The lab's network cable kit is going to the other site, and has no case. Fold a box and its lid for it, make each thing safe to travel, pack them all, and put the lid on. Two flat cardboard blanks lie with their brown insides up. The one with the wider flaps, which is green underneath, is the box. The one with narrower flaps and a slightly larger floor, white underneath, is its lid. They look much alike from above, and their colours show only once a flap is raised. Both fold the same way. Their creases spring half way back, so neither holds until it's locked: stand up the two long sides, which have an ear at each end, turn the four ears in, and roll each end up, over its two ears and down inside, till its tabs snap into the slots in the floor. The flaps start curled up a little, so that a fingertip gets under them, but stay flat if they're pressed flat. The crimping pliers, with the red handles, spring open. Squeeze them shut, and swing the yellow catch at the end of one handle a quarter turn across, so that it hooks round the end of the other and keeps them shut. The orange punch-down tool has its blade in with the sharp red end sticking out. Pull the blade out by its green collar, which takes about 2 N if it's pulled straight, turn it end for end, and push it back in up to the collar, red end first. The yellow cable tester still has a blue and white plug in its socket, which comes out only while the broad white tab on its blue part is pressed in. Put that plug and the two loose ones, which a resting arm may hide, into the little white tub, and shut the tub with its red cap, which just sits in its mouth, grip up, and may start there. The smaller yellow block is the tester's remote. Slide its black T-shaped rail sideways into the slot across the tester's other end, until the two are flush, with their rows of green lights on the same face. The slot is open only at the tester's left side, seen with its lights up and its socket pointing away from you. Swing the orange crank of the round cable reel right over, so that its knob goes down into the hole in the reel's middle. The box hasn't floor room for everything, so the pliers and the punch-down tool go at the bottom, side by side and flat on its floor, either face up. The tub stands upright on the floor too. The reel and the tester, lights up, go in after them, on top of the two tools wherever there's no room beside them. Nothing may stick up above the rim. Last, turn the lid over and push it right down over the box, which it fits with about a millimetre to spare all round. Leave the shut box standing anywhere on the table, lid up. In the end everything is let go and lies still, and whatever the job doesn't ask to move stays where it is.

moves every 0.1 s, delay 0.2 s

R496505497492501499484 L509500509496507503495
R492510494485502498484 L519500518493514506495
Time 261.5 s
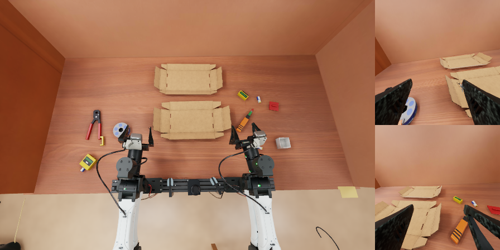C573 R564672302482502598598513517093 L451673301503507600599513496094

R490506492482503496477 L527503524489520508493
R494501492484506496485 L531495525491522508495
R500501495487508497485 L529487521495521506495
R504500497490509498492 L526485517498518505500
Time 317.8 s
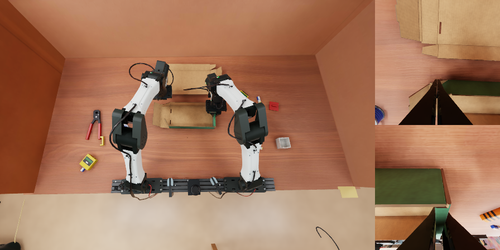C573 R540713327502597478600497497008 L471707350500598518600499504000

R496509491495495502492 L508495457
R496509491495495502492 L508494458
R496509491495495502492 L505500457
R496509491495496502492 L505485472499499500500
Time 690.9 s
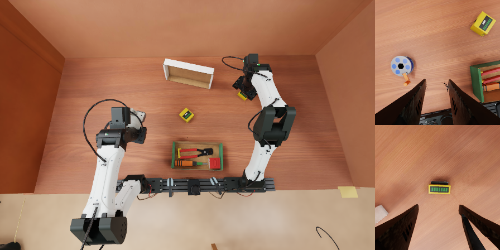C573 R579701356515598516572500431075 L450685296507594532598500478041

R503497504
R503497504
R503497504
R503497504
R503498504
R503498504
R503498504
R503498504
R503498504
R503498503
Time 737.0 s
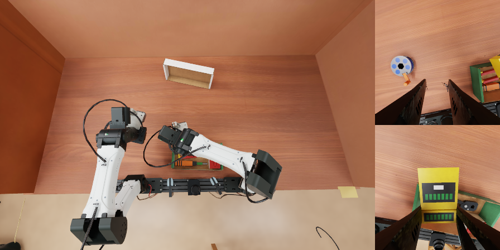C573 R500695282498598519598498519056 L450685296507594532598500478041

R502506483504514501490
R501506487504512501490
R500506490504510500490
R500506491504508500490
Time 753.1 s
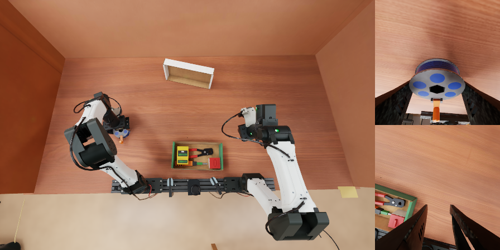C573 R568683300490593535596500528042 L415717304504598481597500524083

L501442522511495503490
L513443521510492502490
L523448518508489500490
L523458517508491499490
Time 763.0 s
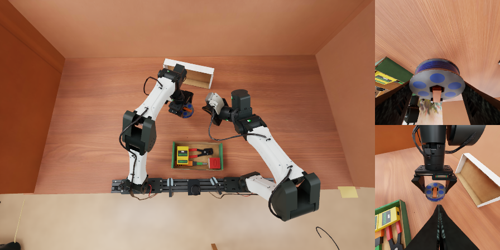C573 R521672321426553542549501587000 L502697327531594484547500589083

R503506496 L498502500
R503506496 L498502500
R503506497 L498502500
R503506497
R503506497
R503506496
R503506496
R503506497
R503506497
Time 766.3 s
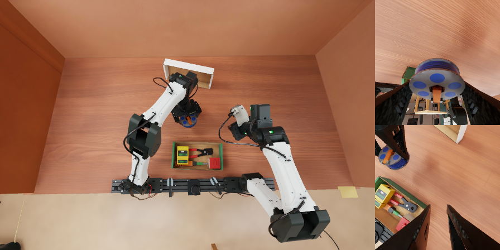C573 R556682303470587539588509547031 L505696313516595472593495537083

R529495500497515490505 L501489490504517499490
R528496500497514491500 L500489490504516499490
R519498501498510493500 L502489487504519499490
R510499502499505495500 L503489484505523499490
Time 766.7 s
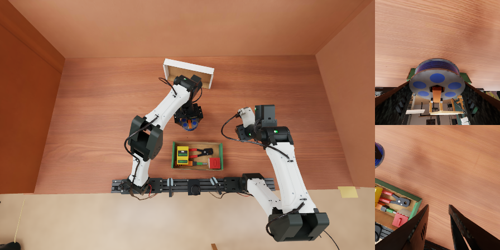C573 R565683299485593534595503532038 L506696309511595471599493515083

R505498503500503497500 L504489482505526499490
R504497503501502497500 L504489481505528498490
R504497503501502497500 L502490482505528498490
R504497503501502497500 L502490482505528499490
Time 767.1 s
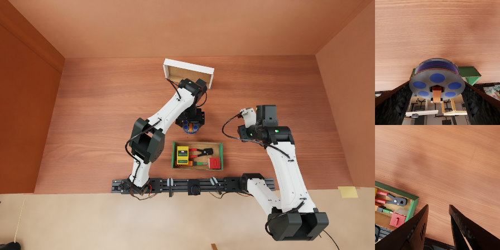C573 R567684299487593534595502530038 L508695305505596471600493495083

R504497503501502497500 L502490483505528499490
R504497503501502497500 L503490484505529498490
R503497503501502498500 L503490484505529498490
R502497503 L503491485506528498490
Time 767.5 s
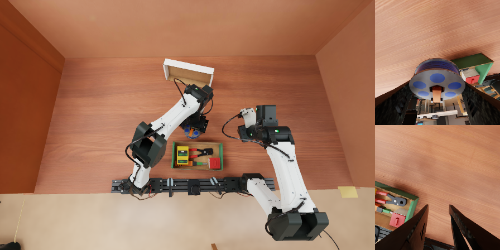C573 R567684299488593534596502529038 L510695299498596473594492468083

R501497503 L504491485506528498490
R501497503 L504491486506528498490
R500497503 L504491486506528498490
R500497503 L504492486506528498490
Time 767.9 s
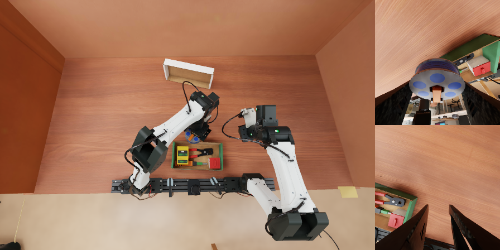C573 R568684299490594534596500528038 L511694293491597476581493442083

R500497503 L505492486506528497490
R500497503 L505492486506528497490
R500497503 L505492486506528498490
R500497503 L505493486506528498490
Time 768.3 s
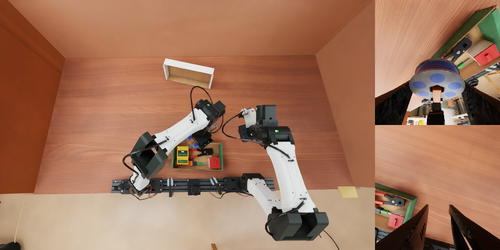C573 R568684299490594534596500528038 L513694287486597482559494420083

R500497503 L505495486506528498490
R499497503 L505495485505528498490
R499497503 L506497484505528498490
R500497502 L507499483505528497490
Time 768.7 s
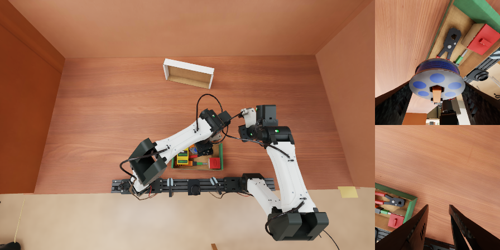C573 R568684299490594534596500528038 L514694282483598488538496407083

R500498502 L506501484505525498490
R500498502 L504501487504520498490
R500498501 L504500490504516498490
R500498501 L504499493504513498490
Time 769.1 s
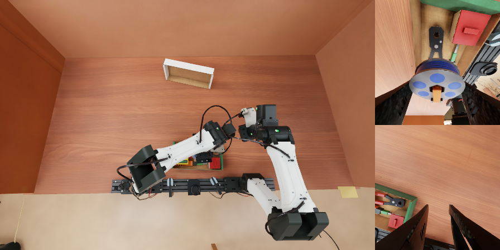C573 R568684300490593534596500528038 L517697275482598496509497400083

R500498501 L504497495504510498490
R500498501 L502499497503506499490
R500498501 L500500499502503500490
R500498501 L500502500502501500490
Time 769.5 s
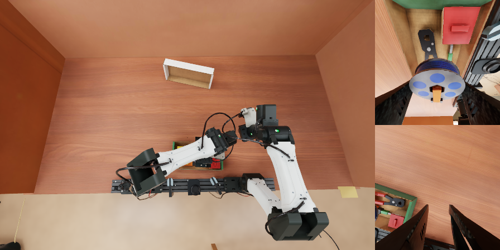C573 R568684300490593534596500528038 L517698273482598499499498400083

L501503501501500501490
L501502501
L501502501
L502502501
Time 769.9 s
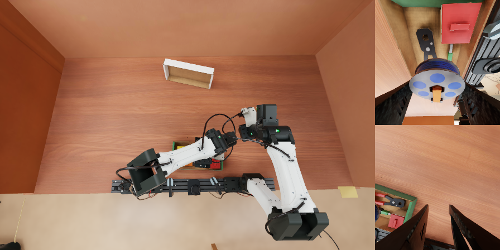C573 R568683300490593535596500528038 L517699272481598499498499400083

L501502501
L501502501
L501502501
L501502501
L501502501
L501501501
L501502500
L501502500
L501502500
L501501500
L503507502500499500490
L505513505
L504520504500498500490
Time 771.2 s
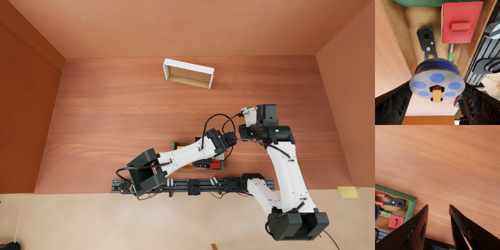C573 R568683300490593535596500528038 L517699273481598500498499400083

L500523502
L497517500
L497515500
L498515501
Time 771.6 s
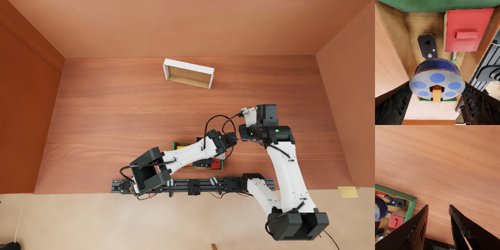C573 R568683300490593535596500528038 L519704274482598500498500400083

L498515501
L497513500
L497511500
L498511500
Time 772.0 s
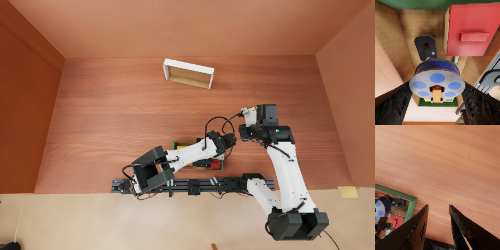C573 R568683300490593535596500528038 L519708274482598500498500400083

L498512500
L497511500
L496509499
L496507498
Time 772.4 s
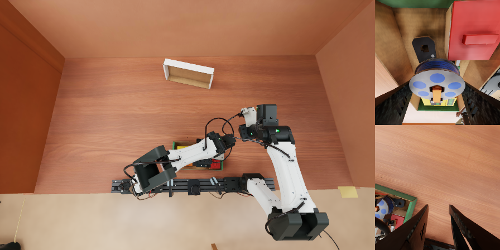C573 R568683300490593535596500528038 L519711274482598500498500400083

L497505499
L498504499
L498503500
L498503500
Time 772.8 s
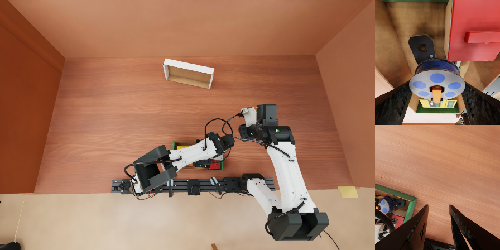C573 R568683300490593535596500528038 L518712273482598500498500400083

L498503500
L498503500
L498503500
L499503500
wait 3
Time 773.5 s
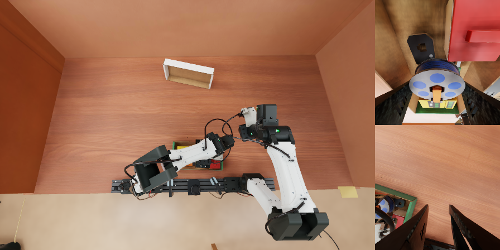C573 R568683300490593535596500528038 L518712273481598500499500400083

hold
hold
hold
hold
hold
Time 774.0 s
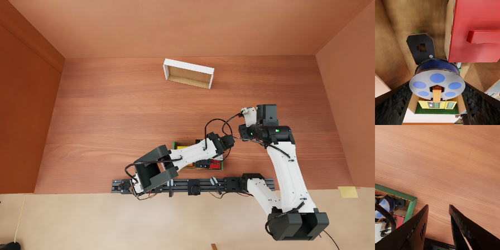C573 R568683300490593535596500528038 L518712273481598500499500400083

L500500500500500501514
L500500500500500501509
L500499501500500500507
hold
hold
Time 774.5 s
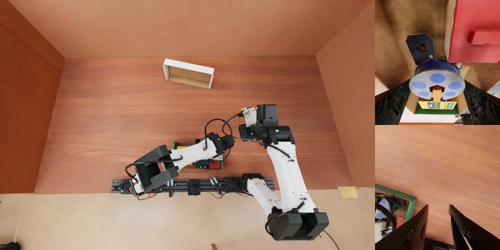C573 R568683300490593535596500528038 L518713273481598500500500400092

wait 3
L502485501501501499500
L504471503502501497500
L508458505503500495500
L513449508504500492500
L508444507505494490500
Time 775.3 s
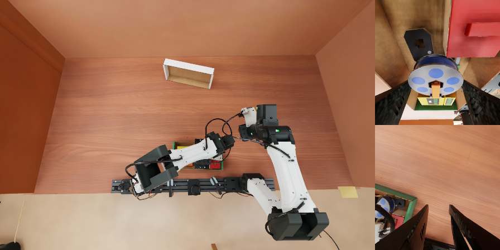C573 R568683300490593535596500528038 L517710273478598498500498400091

L501445505505488490500
L490462502505481491490
L485479501504477492490
L481490499503474494489
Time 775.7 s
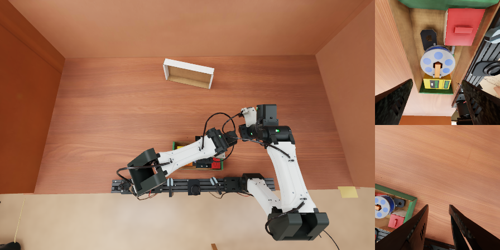C573 R568683300490593535596500528038 L517697274483598500505501400089

L480496497503473494493
L483497498504472493490
L483495499504472492493
L483495500504472492491
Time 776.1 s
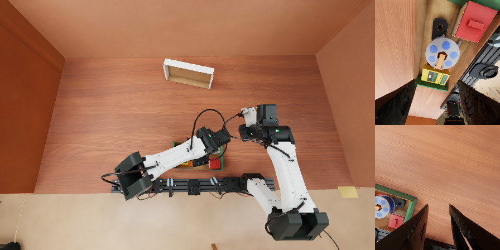C573 R568683300490593535596500528038 L511695274486599501528505404074

L483495500505472492493
R491506490497504499494 L484495500504475493490
R482513479495509499494 L486495501504477494493
R476519470493513499500 L487496503505479495500
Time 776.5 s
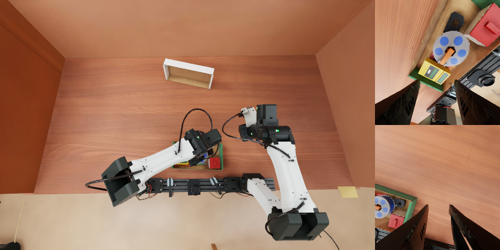C573 R568683300490593535596500528037 L506695274492600504552508415062

R487519475493513499500 L491497502504485496500
R488521475492516499493 L490497502504485496494
R484523473492518499493 L488497502504483495494
R481524470492518499500 L486496503505482495500
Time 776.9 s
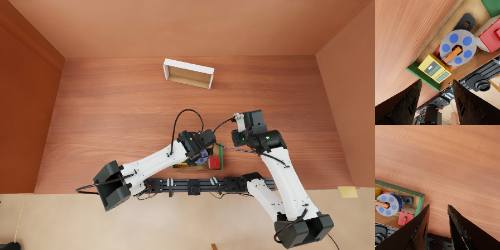C573 R560685293492594532597500523032 L503695273494600505567508426056

R482525470492520497492 L487496503505481495493
R483527470491521496493 L487497503505481495493
R484528470491522495500 L486497503505481495500
R492519482494518498500 L484497503505479495493
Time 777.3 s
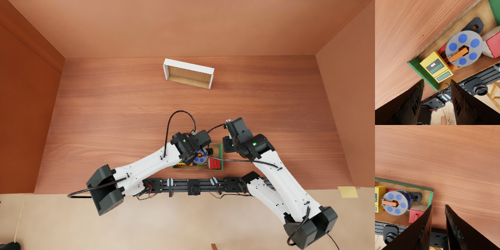C573 R551690285495596526599501514022 L499695273497600508578507438047

R498509494499514500500 L483497503506476494493
R503505499500509500500 L482498503506474494490
R503505498500505499500 L481498503506472494493
R503505498500503499500 L481498504506472494491
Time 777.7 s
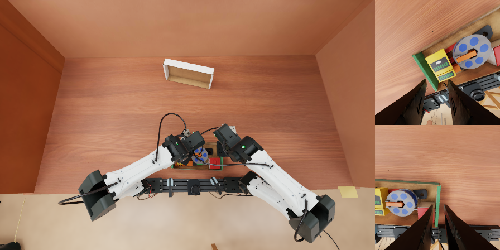C573 R547693280499598522600501500020 L495695273499599511589506455038

R503505498 L482499503506474494493
R503506498 L486499503505479495500
R503506498 L488499503505482496493
R503506498 L488499504505483496494
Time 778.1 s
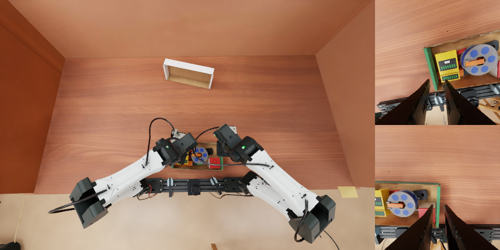C573 R547693280499597522600502498020 L490695273501599515598502478027

R503506498 L487499504505484496500
R503506498 L488498504504485497500
R503506498 L493500502503491499500
R503506498 L496503500501495501500
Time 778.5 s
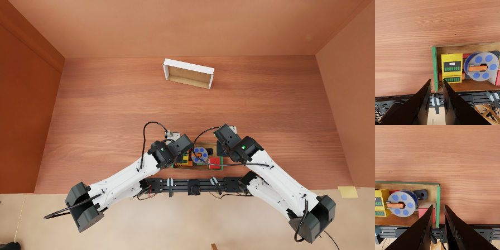C573 R547693281499597522600502498020 L487696274502598519600500493021

R502505498 L497503500
R501503499 L497502500
L497502500
L497502500
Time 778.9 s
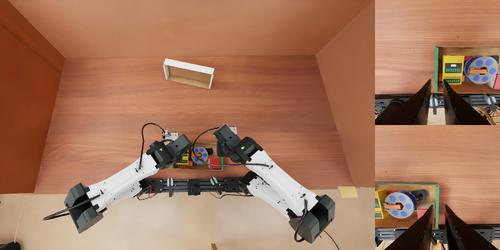C573 R548694280500598522600501497020 L486696274501598519600499499021

L497502500
L497502500
L497502500
L497502500
hold
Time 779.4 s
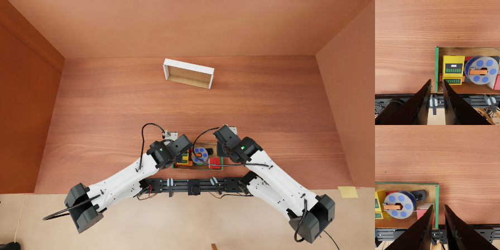C573 R548694280500598522600501496020 L486696274501598519600499500021

hold
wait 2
R501514497499501498500 L499511501
R502526495498501497500 L498519502
R504526493497502496500 L495520501
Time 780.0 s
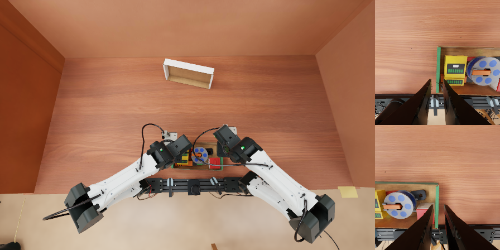C573 R547695280500597523600501497020 L485697274500598520600500500021

R504523495497502497500 L496519500
R502519498 L497519500
R502517498 L496518500
R502514497 L496516500
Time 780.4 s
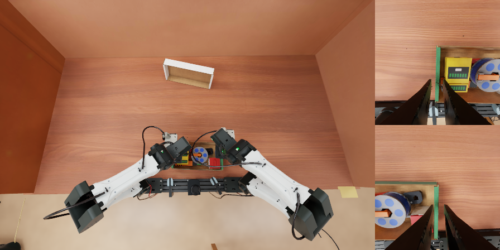C573 R548703279503598521600498496020 L485703274501598521600499500021

R501512498 L497513501
R501511498 L497511501
R502510499 L498510501
R502507499 L498507501
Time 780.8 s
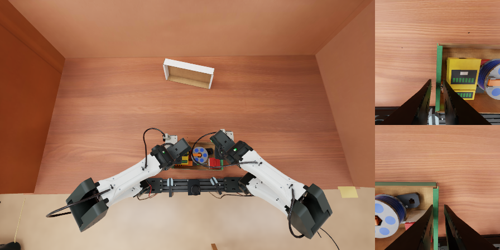C573 R548708278503598521600498495020 L485708274501598521600499500021

R500501501500501501500 L499503500
R499497502501501502500
R498495503502501503500 L501500500
R498495503502501502500
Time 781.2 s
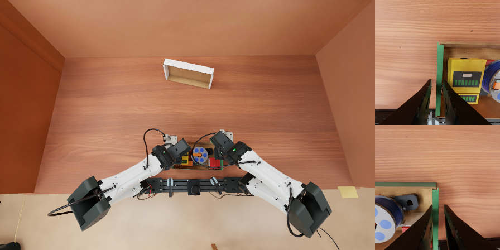C573 R548710278503598521600498495020 L485710274500598520600499500021

R498497503
R499498502
R499498502
R500498502
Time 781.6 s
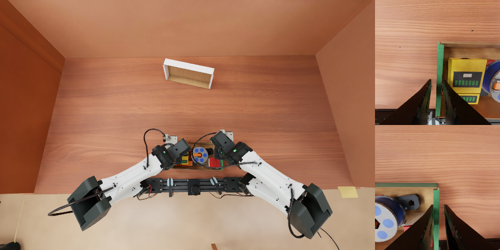C573 R548709279502598522600499495020 L485710274500598520600500500021

R499498502
R499498502 L501498501
R499498502 L501498501
R499498502 L501498501
R499498502 L501498501
R499498502 L501498500
R499498502 L501498500
R499498502 L502498501
R499498502500500501479 L502498501500501499479
R499498502500500501479 L501498501500501500479
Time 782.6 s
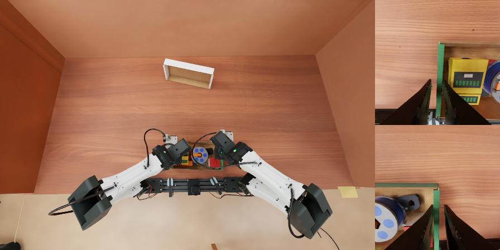C573 R548709279502598522600499495020 L485711273500598520600500500021

R502498501500500499492 L498498501501501501493
R502498501500500499492 L499498501501500501492
R502498501500500499492 L499498501501500501492
R502498501 L499498501
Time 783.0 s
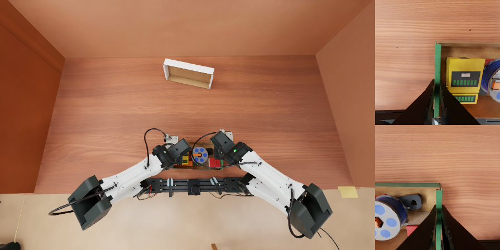C573 R547709279500598522600501496008 L486711274501598520600499499009

R502498501 L499498502
R500495509 L503493510502500499492
R498492517501500500492 L508487518503500497492
R496492523 L508487524502501497492
R495494525501500502492 L507489526502501497492
R495496529 L506491530502501497492
R495496533 L506492533502501497492
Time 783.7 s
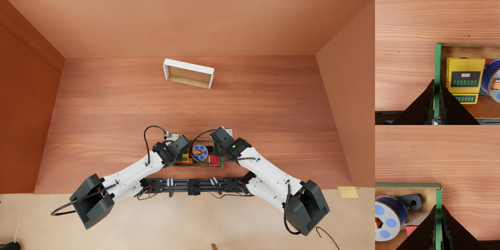C573 R547708283501598521600499496008 L486710277501598519600499499009

R496496538501499503492 L505492538503501497492
R495496542502499503492 L504491542503501497492
R495496544502499503492 L504491545503501497492
R496496546 L504491546503501497492
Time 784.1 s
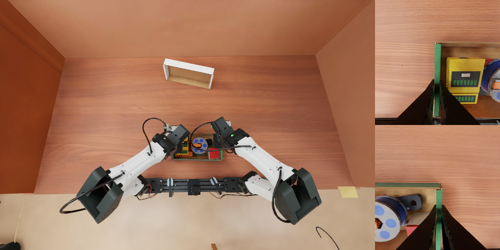C573 R546708293501598521600499497008 L485710286501598519600499501009

R496496547 L504491547503501497492
R496496548502499502492 L503491548504501497492
R497496534502499502492 L504491535504501497492
R497496534 L504491536504501497492
